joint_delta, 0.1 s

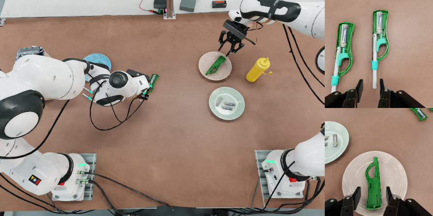R joints -4 43 21 -85 11 110 -127, 604 -292 118, -35 36 -86, 71 70 1, 51. L joints -33 15 -6 -145 31 172 -47, 373 184 60, 22 -9 -97, -39 -92 0, 34. Camera -40 44 1050, 33 1 -95, -2 -100 -2

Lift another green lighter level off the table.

R500500500500500500500501 L486516510519504500489499
